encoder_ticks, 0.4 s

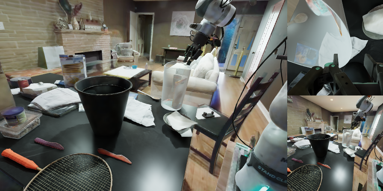R joints -21 -3 -24 -116 22 117 -103, 449 -344 371, 30 19 -93, -74 66 -11, 48. Camera 159 505 522, 52 -74 -41, -80 -59 6
1804,2010,1778,726,2294,3374,875,48

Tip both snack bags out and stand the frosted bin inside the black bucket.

1820,2042,1797,628,2338,3519,878,48
